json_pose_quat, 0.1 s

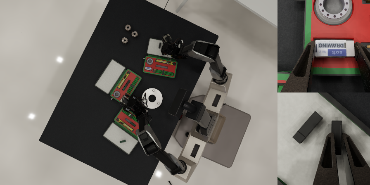R 385 -369 18, 50 -36 -79, -59 -81 0, 10. L 480 85 28, 75 -10 -66, -13 -99 0, 42. Camera 377 77 1464, 2 -5 -100, -90 -43 0
{"right": {"position": [0.385, -0.369, 0.018], "rotation": [0.101, 0.898, -0.294, 0.310], "gripper": 0.010}, "left": {"position": [0.480, 0.085, 0.028], "rotation": [0.026, 0.909, -0.060, 0.413], "gripper": 0.042}}

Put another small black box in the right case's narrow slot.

{"right": {"position": [0.386, -0.370, 0.027], "rotation": [0.101, 0.898, -0.294, 0.312], "gripper": 0.000}, "left": {"gripper": 0.057}}
